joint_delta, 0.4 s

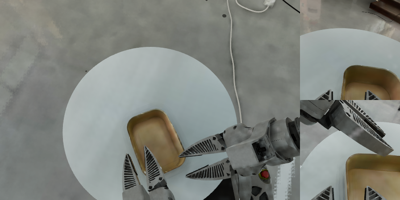R joints -38 -45 -62 -111 17 -25 60, 395 101 100, -14 70 -70, 93 34 15, 39. L joints 128 -2 14 -155 -23 46 44, 412 221 99, 80 22 -56, 38 -90 19, 38. Camera 328 185 705, 35 2 -94, 2 -100 -1

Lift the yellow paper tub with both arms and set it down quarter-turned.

R517511479518508512501501 L491500504501509516502501
